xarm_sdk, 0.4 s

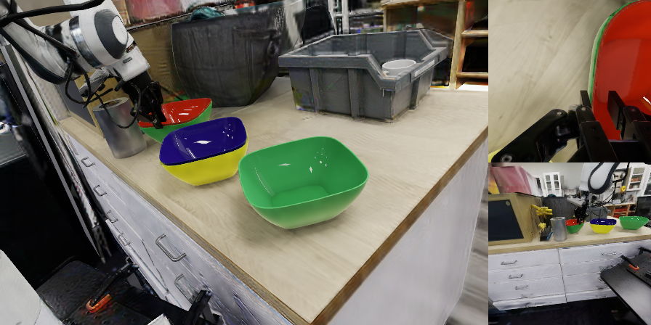R 534 215 100, 27 7 -96, 93 24 28, 24. Camera -14 -418 356, 72 51 -48, 47 -86 -20
arm.set_servo_cartesian([533.9, 215.1, 100.4, 163.5, -0.1, 104.8])
arm.set_gripper_position(231)

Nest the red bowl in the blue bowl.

arm.set_servo_cartesian([532.4, 214.6, 99.3, 163.6, 0.1, 104.8])
arm.set_gripper_position(210)
